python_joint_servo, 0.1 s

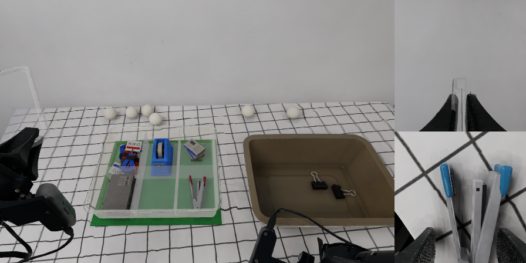R joints 65 85 -25 -4 28 5, 89 -116 19, 5 9 -99, 89 -46 0, 44. L joints 5 40 -9 20 -29 70, 267 283 269, 100 -6 0, 0 0 -100, 6. Camera 13 18 546, 69 2 -73, 0 -100 -3
right.servo_j([1.129, 1.477, -0.441, -0.069, 0.488, 0.081])
right.gripper.move(0.044)
left.servo_j([0.083, 0.698, -0.151, 0.340, -0.499, 1.230])
left.gripper.move(0.006)

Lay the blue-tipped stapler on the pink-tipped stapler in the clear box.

right.servo_j([1.114, 1.495, -0.442, -0.069, 0.472, 0.068])
right.gripper.move(0.039)
left.gripper.move(0.000)
